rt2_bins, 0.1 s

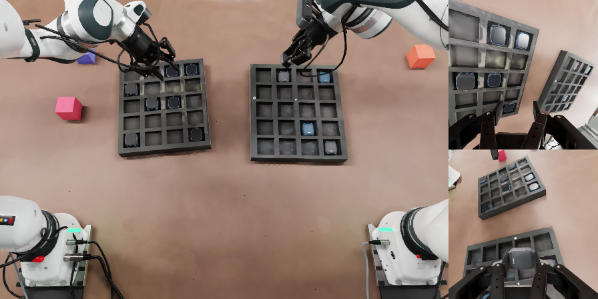R 520 -186 185, -11 57 -81, 96 -15 -24, 45. L 475 184 184, -16 -52 -84, 29 -84 47, 57. Camera -91 3 1028, 34 1 -94, 0 -100 -1

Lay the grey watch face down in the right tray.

0 132 117 119 108 122 135 241 125 138 119 149 121 122 92
